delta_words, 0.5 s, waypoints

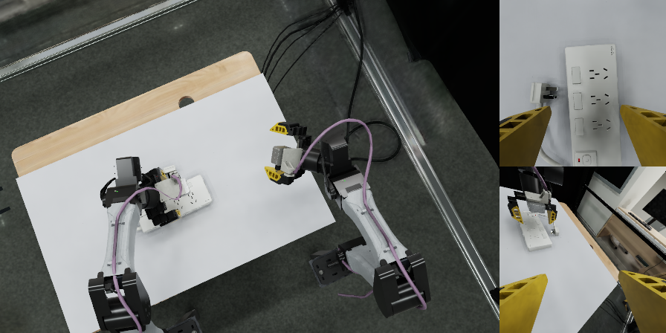R 54 1098 260, -87 39 31, 13 -43 89, 94. L -225 1233 160, 38 91 16, 39 0 -92, 93. Camera 1295, 0 98 19, 100 0 0

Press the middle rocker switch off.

R right 0 tipaway 0 open 1 L right 13 up 5 away 19 ccw 1 close 60
